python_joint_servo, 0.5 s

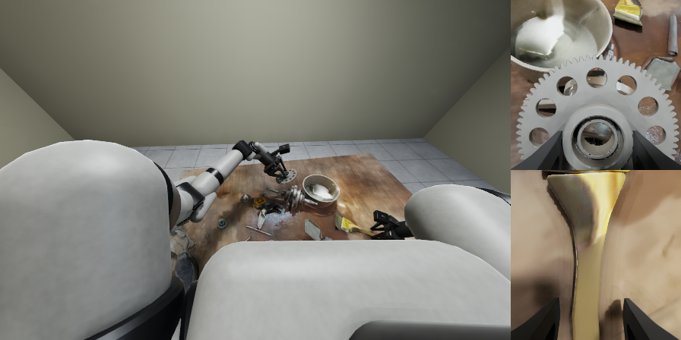R joints 6 85 -30 -81 20 -22 -41, 312 -457 20, 21 41 -89, 90 -44 1, 39. L joints -28 12 -33 -78 -6 18 -80, 522 -75 180, -27 -75 -61, -96 20 18, 42. Torso joints 680. Base. Camera 62 60 679, 70 0 -72, -1 -100 0
right.servo_j([0.100, 1.481, -0.517, -1.409, 0.355, -0.388, -0.707])
right.gripper.move(0.039)
left.servo_j([-0.490, 0.204, -0.568, -1.361, -0.105, 0.310, -1.402])
left.gripper.move(0.042)
torso.move(0.680)
base.move(0.000, 0.000, 0.000)

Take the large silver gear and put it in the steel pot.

right.servo_j([0.099, 1.616, -0.568, -1.528, 0.291, -0.550, -0.548])
right.gripper.move(0.032)
left.gripper.move(0.020)
